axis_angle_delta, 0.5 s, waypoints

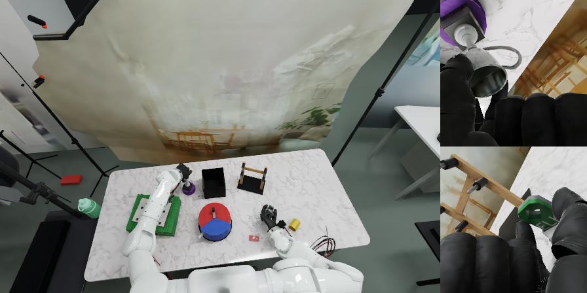R 415 -327 65, 73 -56 -39, -61 -79 -2, 40, tips -2 -112 203, -2 -165 202, -9 -122 125, 3 -126 100, 12 -120 79. L 635 180 158, 0 0 -100, 96 -28 0, 37, tips -26 116 220, -21 161 201, -22 124 120, -8 125 110, 5 126 101. Camera -46 -7 1296, 62 -4 -78, -10 -99 -3

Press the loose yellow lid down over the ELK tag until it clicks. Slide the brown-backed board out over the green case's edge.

right position: 0.0 0.0 0.0; gripper: 4.4; thumb: 0.1 0.0 0.0; index: 0.0 0.1 0.0
left position: -0.1 0.0 -0.2; rotation: 0.19 0.98 0.01 0.6; gripper: 6.5; thumb: -1.4 -1.4 0.2; index: -1.1 1.3 0.4
